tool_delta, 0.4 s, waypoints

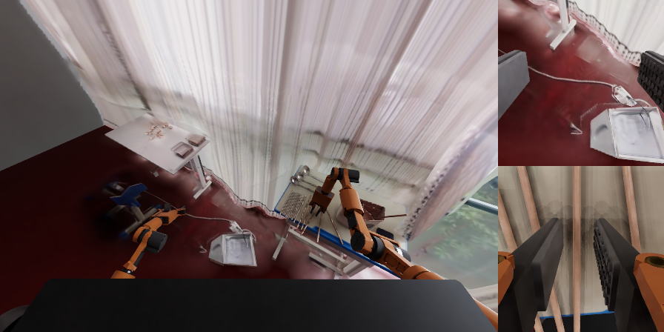R 365 859 495, 1 100 0, 77 -1 -63, 21. L -398 812 499, -1 67 75, 100 0 2, 72. Base. Camera 883, 0 70 71, 100 1 0

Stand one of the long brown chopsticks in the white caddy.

R498501509500500500499 L500500500500500500500
